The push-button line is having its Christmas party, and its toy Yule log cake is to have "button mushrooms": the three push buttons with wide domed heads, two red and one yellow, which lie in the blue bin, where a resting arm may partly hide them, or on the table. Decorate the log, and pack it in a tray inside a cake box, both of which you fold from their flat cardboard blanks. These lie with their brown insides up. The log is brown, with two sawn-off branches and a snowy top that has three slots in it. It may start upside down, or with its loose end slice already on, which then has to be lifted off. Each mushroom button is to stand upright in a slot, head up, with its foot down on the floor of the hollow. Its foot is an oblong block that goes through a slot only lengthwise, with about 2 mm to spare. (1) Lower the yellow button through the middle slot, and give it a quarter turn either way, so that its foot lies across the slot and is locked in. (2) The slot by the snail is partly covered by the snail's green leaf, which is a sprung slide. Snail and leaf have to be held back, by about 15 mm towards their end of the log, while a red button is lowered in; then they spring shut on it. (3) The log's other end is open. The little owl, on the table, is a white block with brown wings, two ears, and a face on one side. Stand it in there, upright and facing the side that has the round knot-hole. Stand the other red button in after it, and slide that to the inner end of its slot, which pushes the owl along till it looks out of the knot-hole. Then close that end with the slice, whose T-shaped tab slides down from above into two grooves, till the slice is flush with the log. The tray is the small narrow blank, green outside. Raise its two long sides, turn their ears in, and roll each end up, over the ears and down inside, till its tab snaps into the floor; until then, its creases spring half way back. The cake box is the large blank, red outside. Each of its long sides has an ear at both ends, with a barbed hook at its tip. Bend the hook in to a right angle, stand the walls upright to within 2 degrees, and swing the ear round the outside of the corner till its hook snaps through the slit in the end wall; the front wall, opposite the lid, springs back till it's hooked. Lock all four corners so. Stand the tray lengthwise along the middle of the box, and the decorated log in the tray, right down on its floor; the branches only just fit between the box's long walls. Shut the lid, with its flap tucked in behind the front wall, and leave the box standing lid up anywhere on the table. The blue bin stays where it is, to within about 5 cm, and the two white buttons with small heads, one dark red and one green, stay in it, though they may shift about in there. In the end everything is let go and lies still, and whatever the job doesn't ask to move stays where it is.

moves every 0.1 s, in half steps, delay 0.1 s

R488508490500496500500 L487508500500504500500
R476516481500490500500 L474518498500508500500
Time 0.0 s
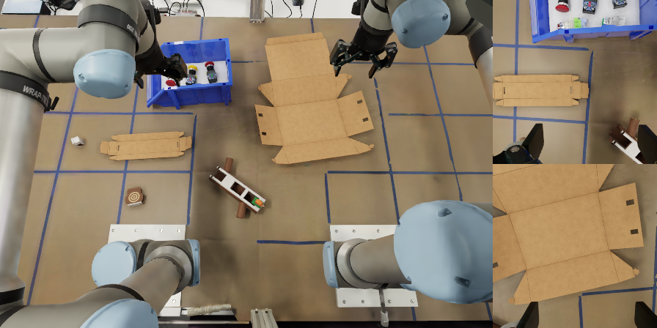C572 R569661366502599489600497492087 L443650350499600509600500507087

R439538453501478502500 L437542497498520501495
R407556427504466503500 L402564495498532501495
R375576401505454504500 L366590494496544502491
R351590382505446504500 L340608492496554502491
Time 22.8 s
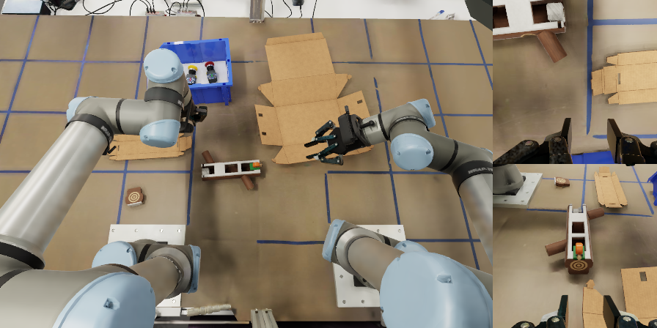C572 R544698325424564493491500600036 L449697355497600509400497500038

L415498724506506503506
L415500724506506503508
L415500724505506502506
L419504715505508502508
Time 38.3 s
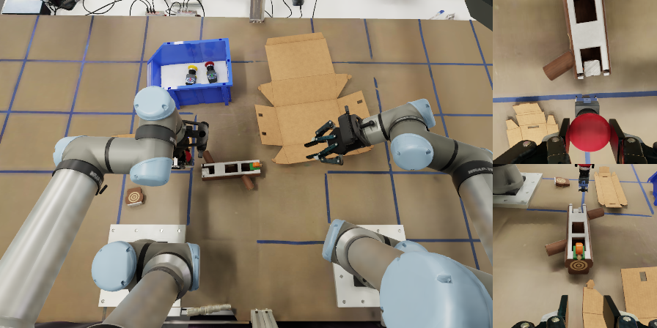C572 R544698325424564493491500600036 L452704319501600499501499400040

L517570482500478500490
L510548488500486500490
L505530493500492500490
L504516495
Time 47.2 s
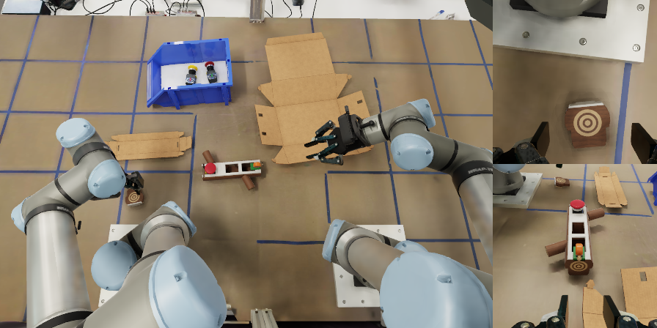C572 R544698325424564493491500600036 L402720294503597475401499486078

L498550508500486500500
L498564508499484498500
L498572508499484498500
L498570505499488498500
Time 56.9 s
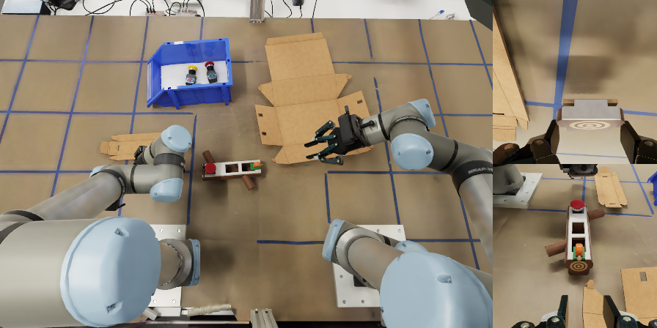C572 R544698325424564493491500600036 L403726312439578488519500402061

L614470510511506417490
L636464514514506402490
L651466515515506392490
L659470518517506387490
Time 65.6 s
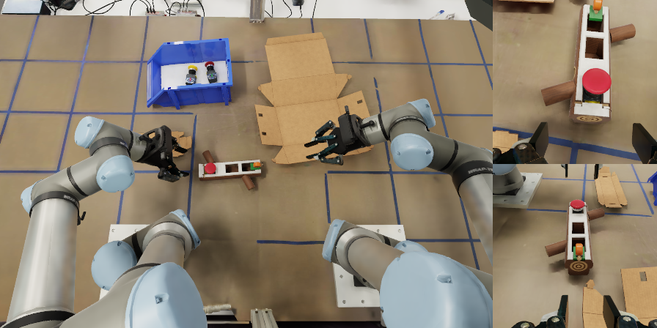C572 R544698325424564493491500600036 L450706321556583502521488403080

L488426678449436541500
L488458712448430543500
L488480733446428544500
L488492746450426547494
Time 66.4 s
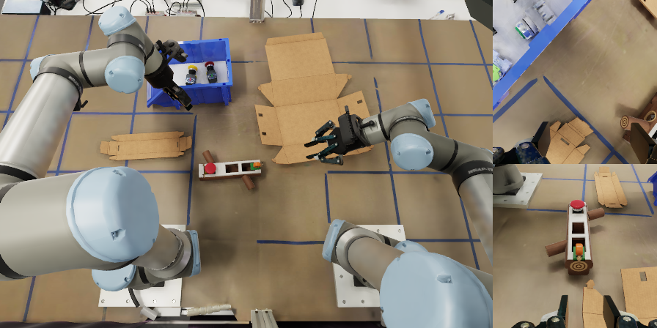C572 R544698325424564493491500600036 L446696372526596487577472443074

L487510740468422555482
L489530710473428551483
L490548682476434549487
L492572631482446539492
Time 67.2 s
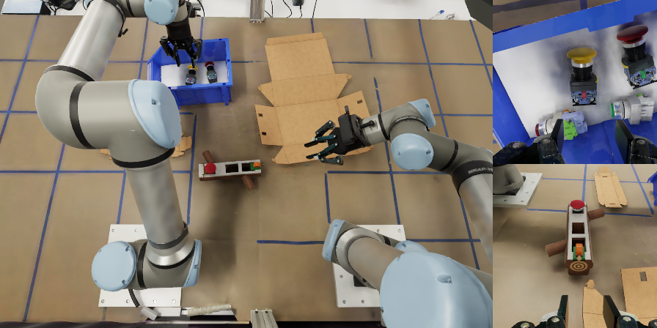C572 R544698325424564493491500600036 L443708410500597475599497490052

L501530511498492505500
L501516506
L501506502
hold
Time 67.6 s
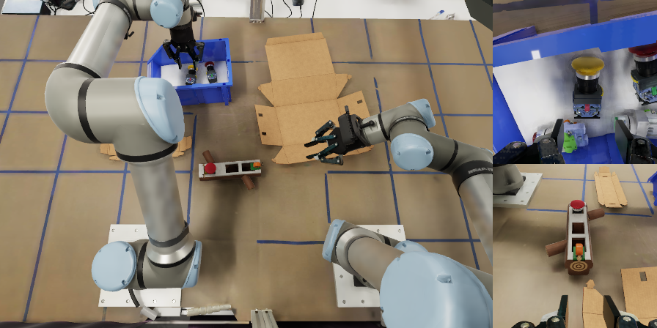C572 R544698325424564493491500600036 L443712411499597474600499493052

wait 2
L500510500
L502520499
L502550499
L503576496500502500500
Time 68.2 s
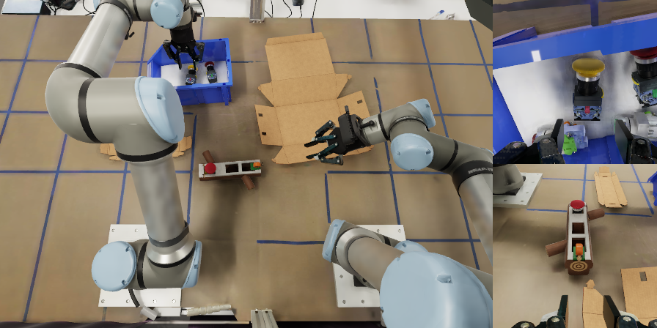C572 R544698325424564493491500600036 L443713411499597474600499494052

L501582497
L501580497
L501570497
L501562497
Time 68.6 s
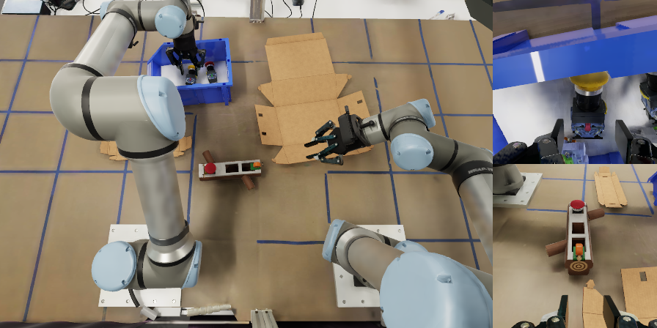C572 R544698325424564493491500600036 L443723411499597475600499493052

L501548497
L499538498
L499524498
L499516498
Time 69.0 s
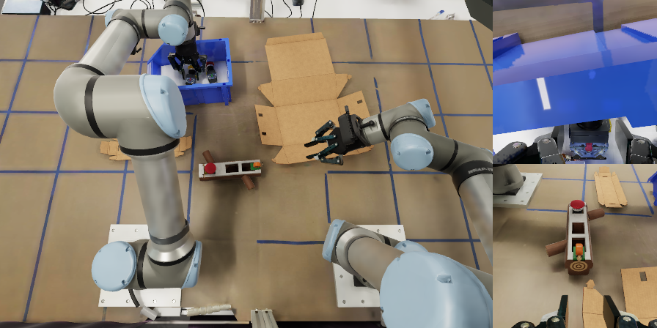C572 R544698325424564493491500600036 L443728411499597475600499493052

L499508498498500501460
L499504498498500501460
L499502498498500501460
hold
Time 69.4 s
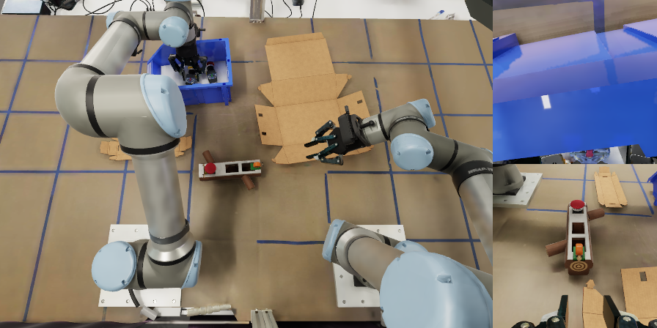C572 R544698325424564493491500600036 L443729411499597474600500493042

L500500500500500500460
L500500500500500500461
L500500500500500500461
L500500500500500500461
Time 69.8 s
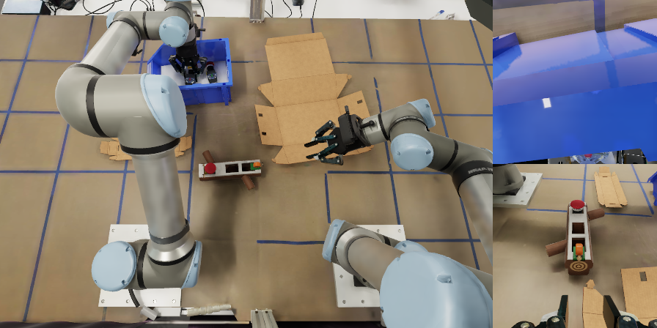C572 R544698325424564493491500600036 L443729411498597474600500493039

L500482500
L500464500
L500414500
L500366500
L500316500
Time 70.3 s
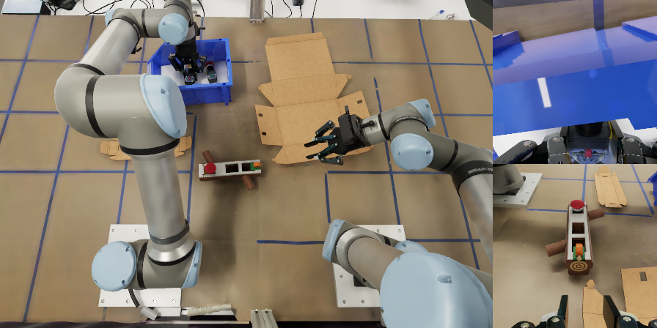C572 R544698325424564493491500600036 L443724411498596473600500493039

L500284500
L481270485508504494490
L463266472516508487490
L430318449536518470490
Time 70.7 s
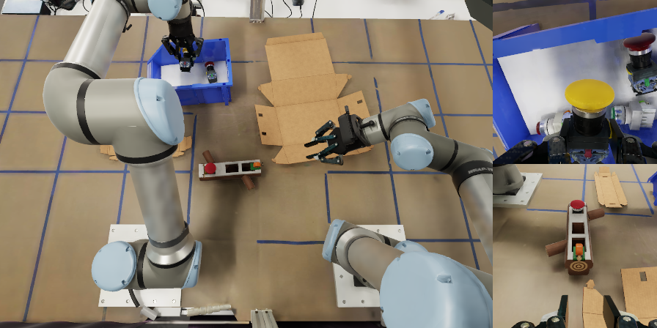C572 R544698325424564493491500600036 L442699410499597475600499493039

L404370433555528455490
L376424412570534445490
L356458395582540436490
L342478385590540439490
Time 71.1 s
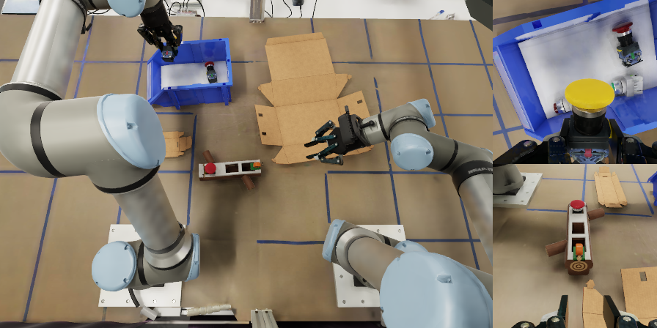C572 R544698325424564493491500600036 L430684402517598495596482480039

L333486378596540442490
L333494378603538447490
L336500379608536452490
L354530392605530458490
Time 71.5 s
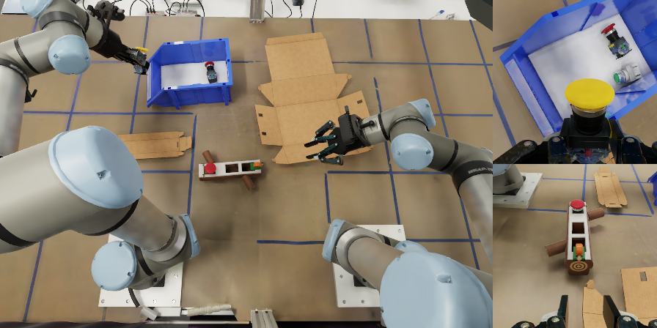C572 R544698325424564493491500600036 L410683388544586527585471455039

L371558406600526463490
L403610432592518469490
L432652452586512475490
L455692472579508478490
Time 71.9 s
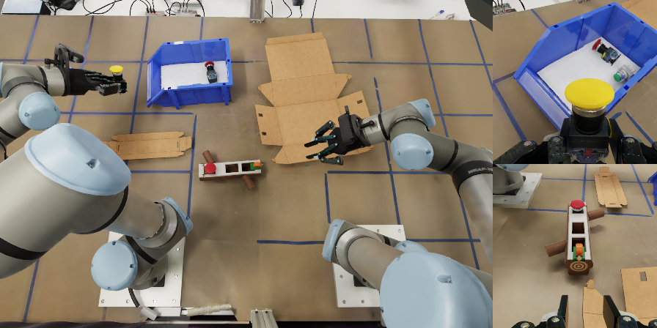C572 R544698325424564493491500600036 L395693378560562551574480436039

L472716481576506480490
L485704488564504484490
L493688490556504486490
L496644493538502491490
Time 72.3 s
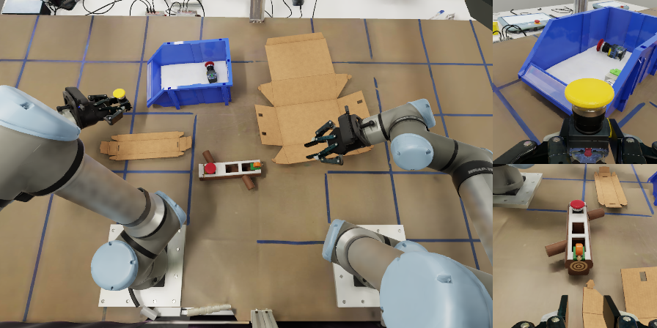C572 R544698325424564493491500600036 L392717376566539564571494430039

L499606494524500494490
L500570496514500497490
L499546498506500499490
L499526498
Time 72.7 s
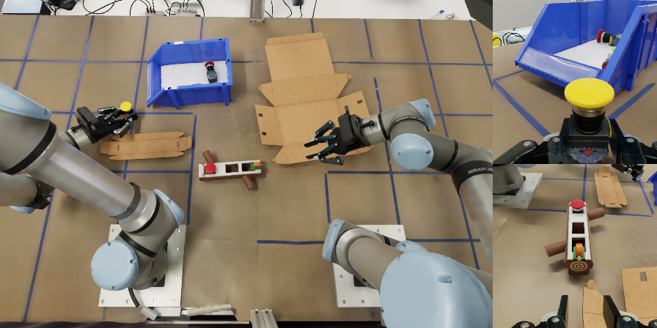C572 R544698325424564493491500600036 L392730375567531567571500429039

L500514500
L498506501
hold
L498500501500500500531
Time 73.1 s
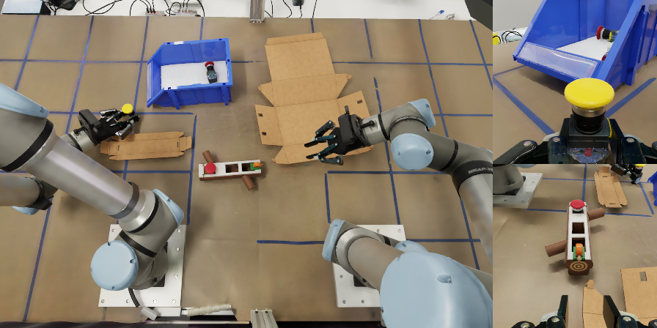C572 R544698325424564493491500600036 L392732375567531567571500429039

L498500501500500500531
L500500500500500500531
L500500500500500500531
L500500500500500500530
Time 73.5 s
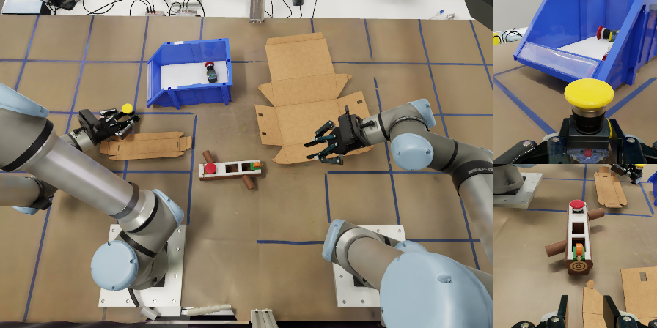C572 R544698325424564493491500600036 L392732375567531567571500429054

L500500500500500500515
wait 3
L500496500502502504500
L500492500501506506500
L502482499501514515500
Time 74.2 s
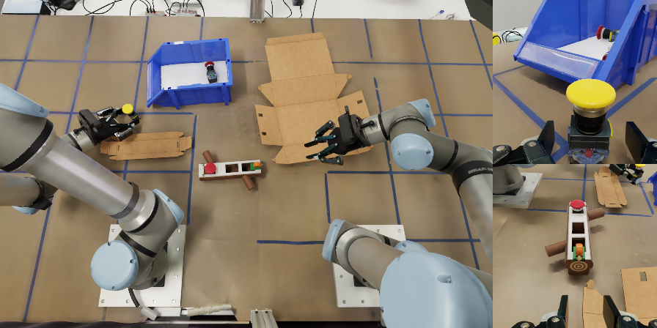C572 R544698325424564493491500600036 L392732375567531567571500429069

L502470499500524525500
L502460499500532534500
L502452499501538540500
L500448500500542543500
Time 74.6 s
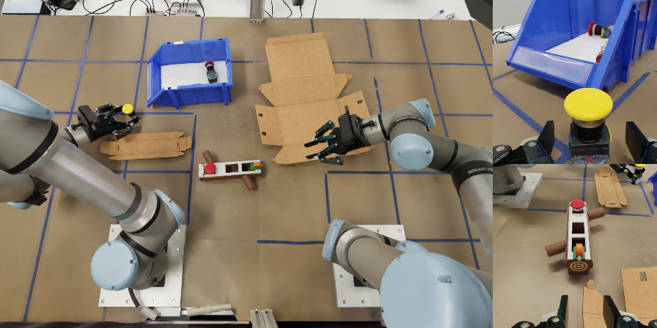C572 R544698325424564493491500600036 L392728375570538560563507422069

L500446500501544545500
L500456500499548550500
L499466498499552555500
L499478498501558561500
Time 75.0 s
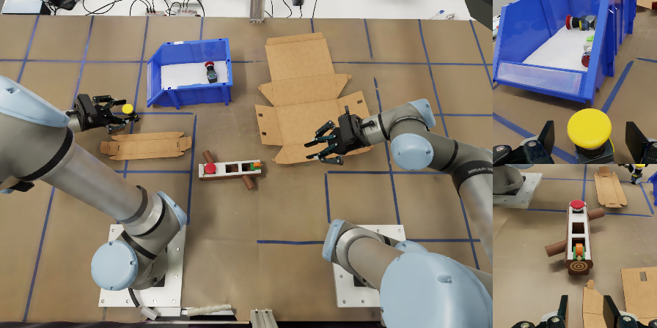C572 R544698325424564493491500600036 L392723375572552547545517412069

L498486496501564565500
L498492496500568568500
L496496497501570570500
L496498497500570572500
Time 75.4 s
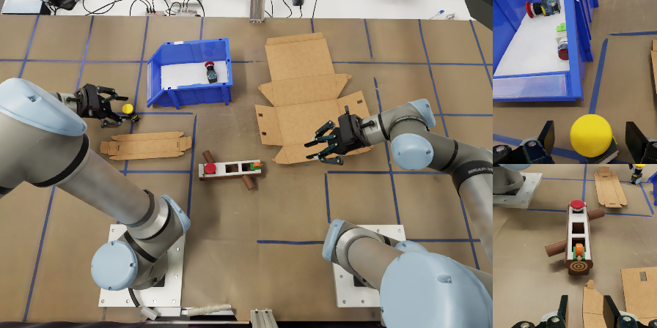C572 R544698325424564493491500600036 L392722375565571528514525404069

L495498498500570572500
L493500499500570572500
L493500499502570572500
L491500500502570572500
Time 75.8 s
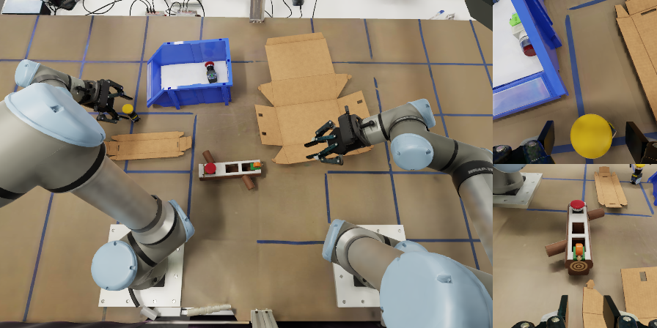C572 R544698325424564493491500600036 L392722374547588511478524405069

L491498500502570572500
L492498502502566567500
L492496502500560564500
L495496503501550554500
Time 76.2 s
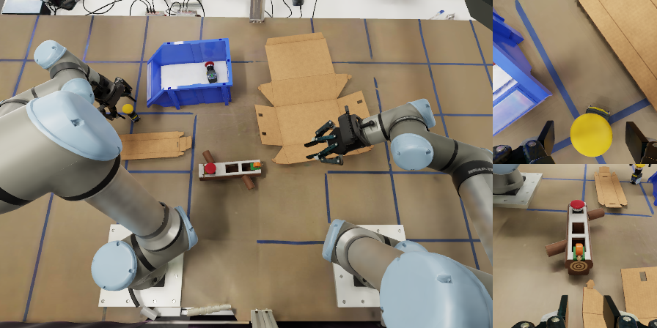C572 R544698325424564493491500600036 L391723374522598502447513416069

L496498500501542545500
L497498499502532533500
L497498499501524524500
L498498501501514515500
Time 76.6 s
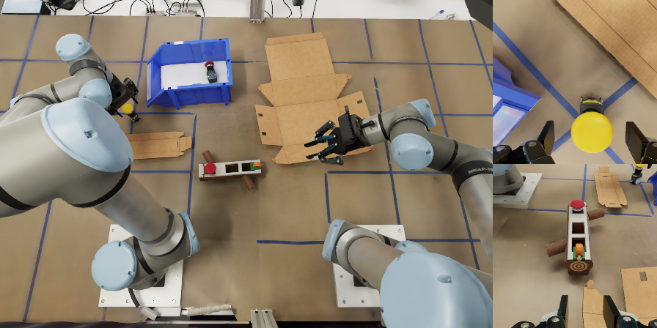C572 R544698325424564493491500600036 L390723374504600500432503427069

L500498500500508509500
L500496500500504504460
L500496500499502503460
L500496500501502502460
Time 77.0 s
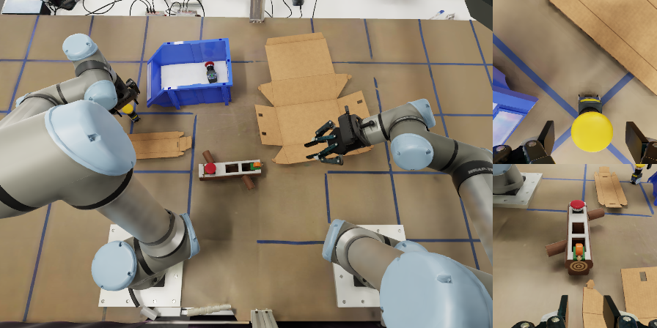C572 R544698325424564493491500600036 L390723374501600500430500429069

hold
L500498500500500500460
L500500500500500500460
L500470500500500500461
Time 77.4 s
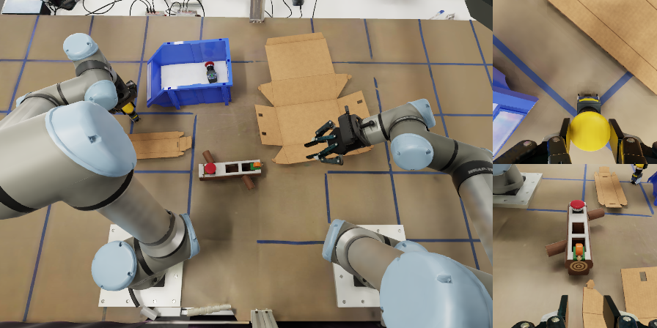C572 R544698325424564493491500600036 L390722374500600500429500429039

L500440500500500500461
L500422500500500500461
L500412500
L500432500
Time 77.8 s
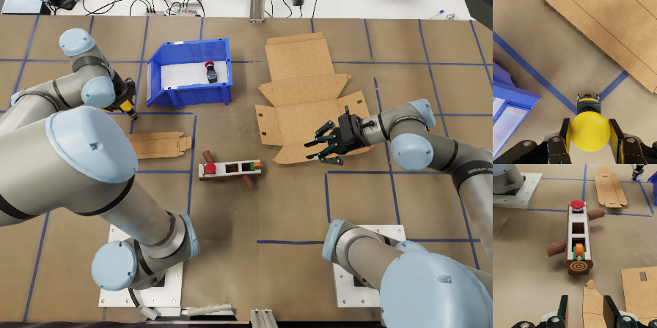C572 R544698325424564493491500600036 L390716374500600500429500429039

L500454500
L500474500
L498488501
L499494503
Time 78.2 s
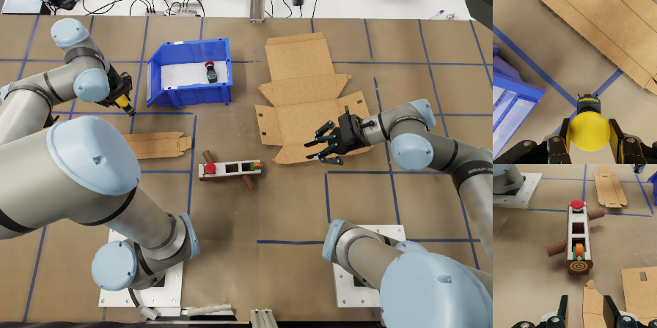C572 R544698325424564493491500600036 L390710374500600500429500429039

L499500503
hold
L500506500
L500506500
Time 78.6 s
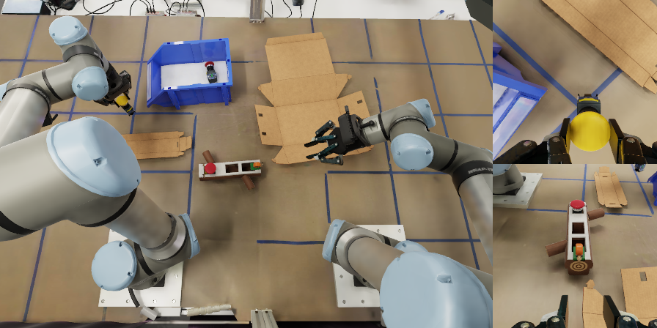C572 R544698325424564493491500600036 L390709374500600500429500429039

L500506500
L502506499
L501504497
hold
hold
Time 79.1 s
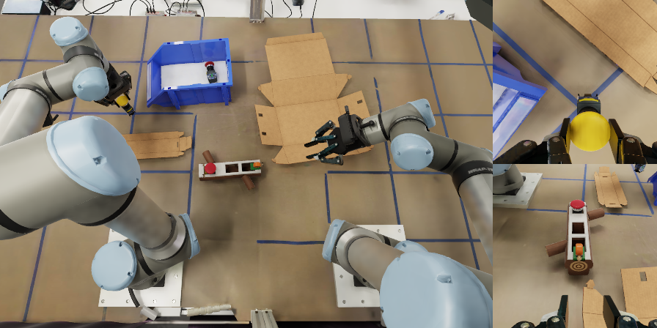C572 R544698325424564493491500600036 L390710374500600500429500429039

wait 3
L502482499500494500490
L505464497500490500490
L528432485500476500490
L549402474502466499490
L592412451502460499490
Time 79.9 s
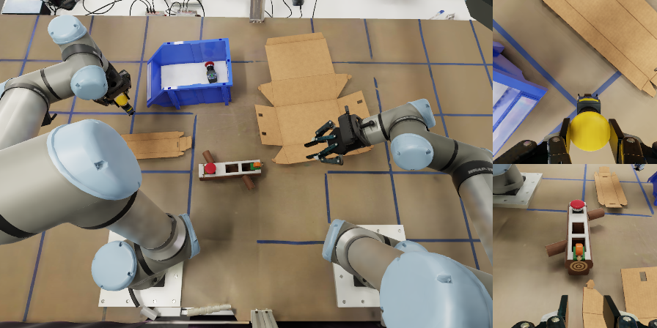C572 R544698325424564493491500600036 L392705373500600500434500425039

L626428431502456499490
L661452410502454499490
L685474393500454500490
L701486384500454500490
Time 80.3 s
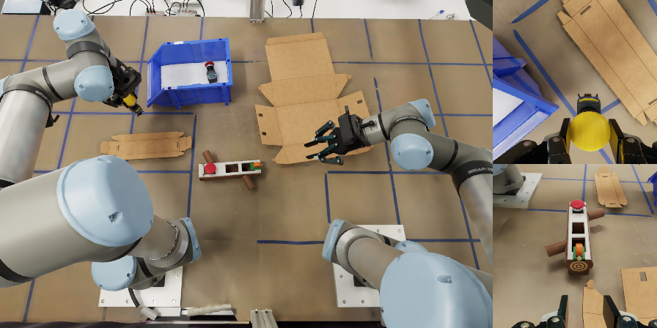C572 R544698325424564493491500600036 L408697364501600500449501414039

L707494379500456500490
L710498375503456501490
L712500374503456501490
L714500373503456501490
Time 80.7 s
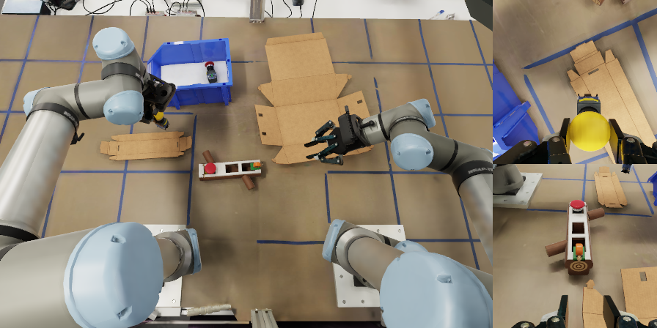C572 R544698325424564493491500600036 L433696350501600501466501406039

L714500373502454499490
L712500374502454499490
L712500374502456499490
L689504386502458499490
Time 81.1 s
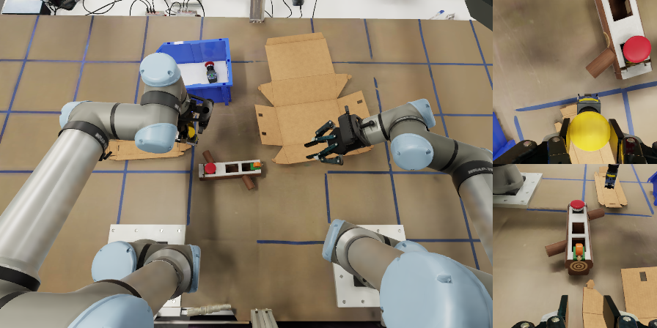C572 R544698325424564493491500600036 L459696335501600502484502401039

L669506399502460499490
L638526418502464499490
L616544432500466500490
L580552451500472500490
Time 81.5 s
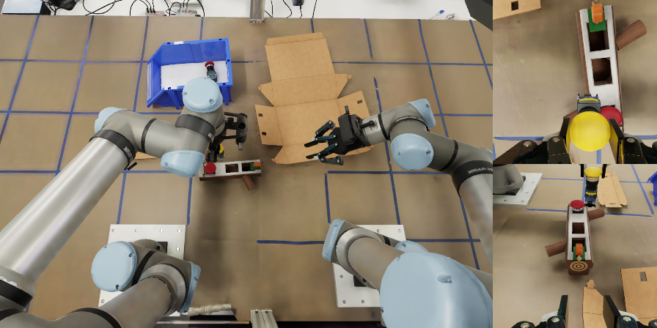C572 R544698325424564493491500600036 L478698324501600502501502400039

L555550467500478500490
L531538481500486500490
L517524489500492500490
L509514495
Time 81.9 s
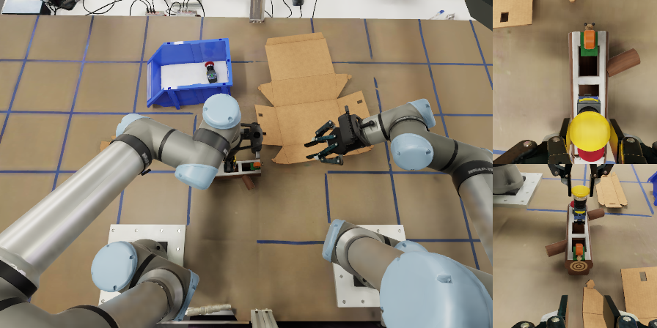C572 R544698325424564493491500600036 L485703320500600502509502400039

L504508498
L502504499
hold
hold
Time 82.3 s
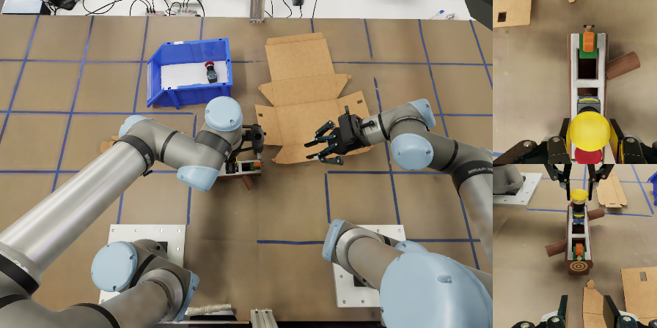C572 R544698325424564493491500600036 L485704320500600502510502401039

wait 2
L501504502
L501508502
L503510501
L503510501
L502508499
L500504500
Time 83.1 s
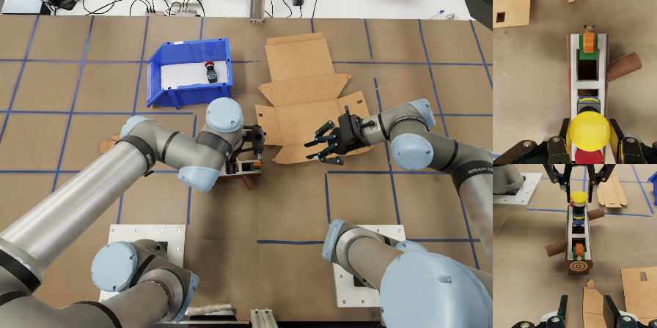C572 R544698325424564493491500600036 L485706320500600502510502401039

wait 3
L498502501
L498504501
L498504501
L500506500
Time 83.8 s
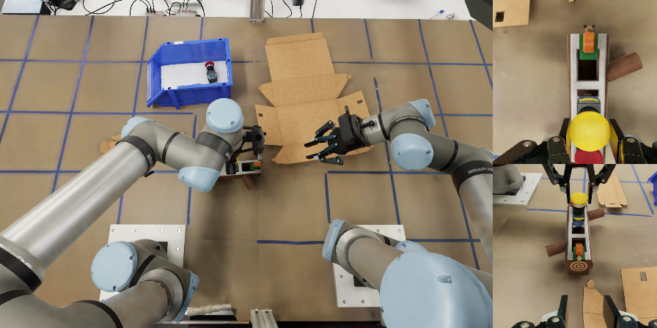C572 R544698325424564493491500600036 L485706320500600502510502401039

L500506500
L500506500
L500508500
L500506500
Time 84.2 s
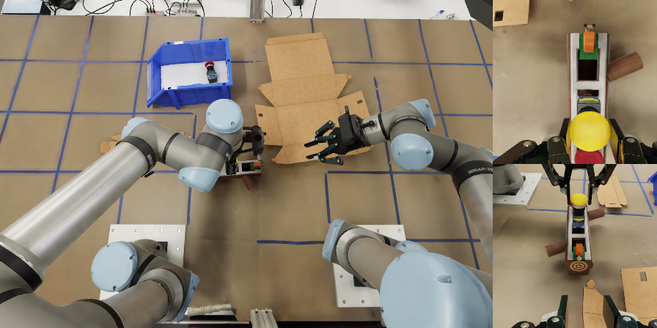C572 R544698325424564493491500600036 L485707320500600502510502401039

L500508500
L500508500
L500508500
L500508500
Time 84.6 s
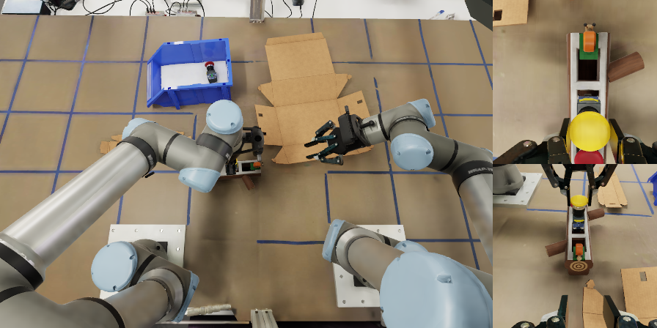C572 R544698325424564493491500600036 L485708320500600502510502401039

L500506500
L500504500
hold
hold
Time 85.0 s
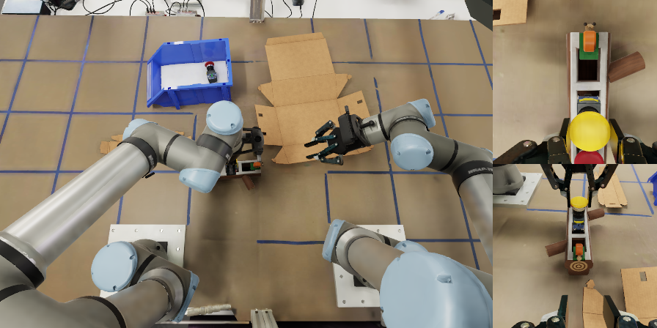C572 R544698325424564493491500600036 L485709320500600502510502401039

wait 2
L500506500
L500510500
L502518499
L502526499
L502530499
L502534499
